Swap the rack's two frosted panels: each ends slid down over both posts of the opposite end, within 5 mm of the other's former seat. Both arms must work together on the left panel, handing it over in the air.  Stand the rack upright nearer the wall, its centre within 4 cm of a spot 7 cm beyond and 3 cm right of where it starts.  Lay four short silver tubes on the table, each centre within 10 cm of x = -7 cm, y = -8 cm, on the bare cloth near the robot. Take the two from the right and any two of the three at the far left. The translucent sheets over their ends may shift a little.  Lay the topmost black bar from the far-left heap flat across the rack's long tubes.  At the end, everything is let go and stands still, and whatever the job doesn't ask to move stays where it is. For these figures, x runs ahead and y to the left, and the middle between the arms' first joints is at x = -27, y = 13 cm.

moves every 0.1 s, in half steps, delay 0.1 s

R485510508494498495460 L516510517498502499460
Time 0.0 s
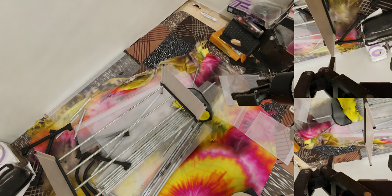C564 R577624314476586545411500454088e632585174 L415632234480589541410501456089e492583106

R471520517487496491460 L535520533495502497460
R455532527479492485460 L553532551493504496460
R442536536473492482464 L565538566491504496464
R434536543470490480480 L568540574491504496480
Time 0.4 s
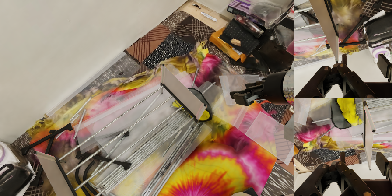C564 R574629316480590540413502451048e630580179 L420635238482590539409500458048e490581108

R445524539474494485487 L553530560494502495487
R443522538474494485500 L551530559494502495500
R442522536472494484500 L554528563494502495500
R438526534470494483500 L562528569492502494500
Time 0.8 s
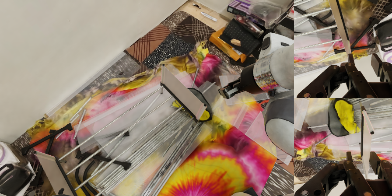C564 R567634321487595528415504447034e624568193 L428642246484592535408499461035e486575113

R445518529475496487500 L552520562494502495500
R441522533475496487500 L555520565494502495500
R438524534473496487500 L555522568493502492500
R434528534470496485500 L563526574493502492500
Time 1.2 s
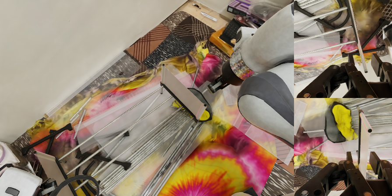C564 R560639325493598517418504443034e618561207 L436646253486594532407498463035e483570120

R441522529475498487500 L553522564495500493500
R439526532475498487500 L555524568492502494500
R440530530475496487500 L559526570492502494500
R438534529473496487500 L565528575492502494500
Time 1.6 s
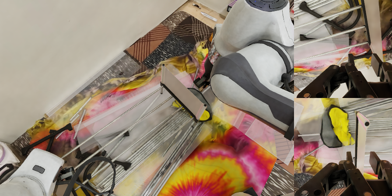C564 R554644329501600506420504440034e610558221 L444651261488595528406498465035e480565129

R447528525479498489500 L556522566495500493500
R459528520484500492500 L558526567493502492500
R470528512488500496500 L559528570493502492500
R479528505492502498500 L565530575493502492500
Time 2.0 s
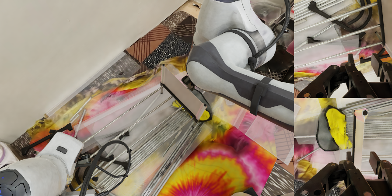C564 R548650333506600498422504438034e603557231 L452656269490597524405498467035e477561140

R482518500494502499500 L556524566495500493500
R485508499 L560526568492500494500
R484498501 L562528569492502494500
R484494501 L568530574490502493500
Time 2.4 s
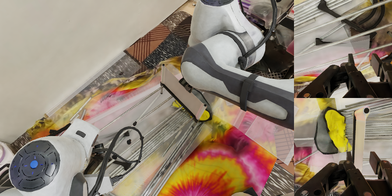C564 R548653332508600496422504438034e601557234 L460660276492598520405499469035e475558151

R484494501 L557526564492502494500
R484494501 L558528567492502494500
R484494501 L557530569492502494500
R484494501 L563532574491502496500
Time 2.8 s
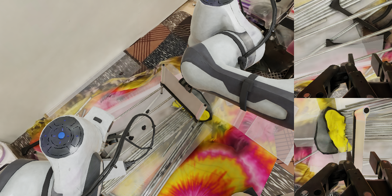C564 R548653332508600496422504438034e601557234 L468665284496599516404501472035e473557163

R486494502 L552524562493500496500
R487496500 L553528564492502498500
R491498500 L552528566491502500500
R494500499 L559530570489502499500
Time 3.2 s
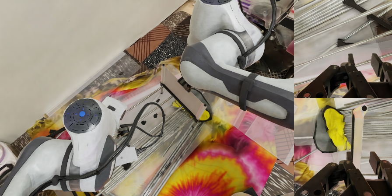C564 R547653333507600496422503438034e601557234 L476670292499599513404502473035e470558175

R496500500 L550524561489502499500
R496500500 L551528564489502499500
L552530566489502499500
L557532569489502499500
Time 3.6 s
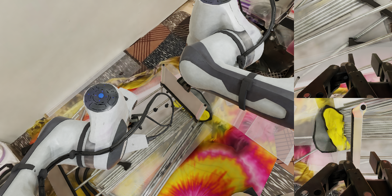C564 R546653333506600496421503438034e601557234 L485675300501600509403503475035e469561187

L548526560491502500500
L551528564491502500500
L552530566490504502500
L557530569488504501500
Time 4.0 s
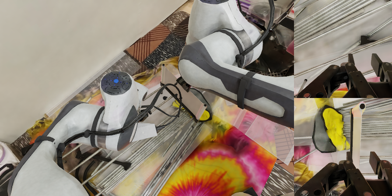C564 R546653333507600496421502438034e601557235 L492680308503600505403504478035e468566198

L546522556491502500500
L538532550493500501500
L526538542
L518532531
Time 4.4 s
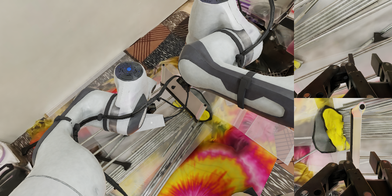C564 R546653333507600495421502438034e601557235 L499685314504600501402504479035e468571208

L511532523
L503528517
L500518513
L497514514
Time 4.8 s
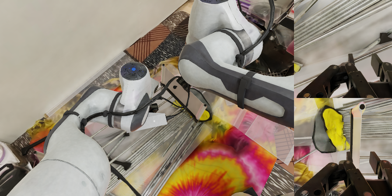C564 R546653333507600495421502438034e601557235 L501691315505600499402504479035e468575212

L497512514
L497514514
L497516514
L496512513
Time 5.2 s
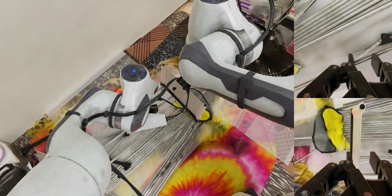C564 R546653333507600495421502439034e601557235 L501693316504600499402504479035e468575213

L498516513
L499522511
L499526511
L502526510
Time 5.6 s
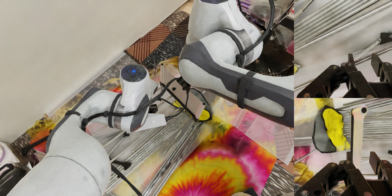C564 R546653333507600495421502439034e601557235 L500693316504600499402504479035e468575213

L502526510
L503524508
L503524508
L504524509
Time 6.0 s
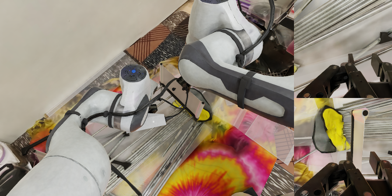C564 R546653333507600495421502439034e601557235 L500693316504600499402504479035e468576213

L504524509
L504524509
L504524509
R488492505497500496500 L504524509
R475486510496500491500 L504524509
R476488513496500491500 L504524509
R479494516496500494500 L504524509
R489526517 L504524509
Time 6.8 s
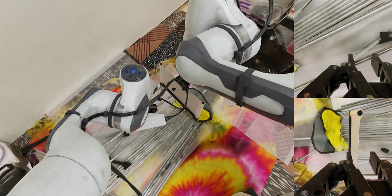C564 R544650332508599493421502438034e600557236 L500693316504600499402504479035e468576213

R500552513 L504524509
R501566512 L504524509
R503574513 L504524509
R504572511 L504524509
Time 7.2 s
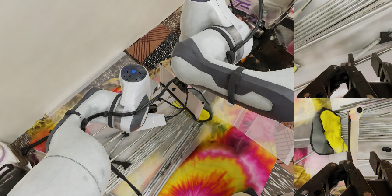C564 R544656332510599491421502438034e598558239 L500693316504600499402504479035e468576213

R506568510 L504524509
R505548512 L504524509
R505530512 L504524509
R503516513 L504524509
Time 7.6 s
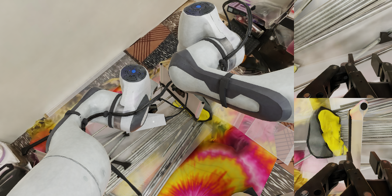C564 R544663332510599491421502438034e597558241 L500693316504600499402504479035e468576213

R503512513507500499500 L504524509
R503512513507500499465 L504524509
R504512511505500498465 L504524509
R504512511505500498466 L504524509
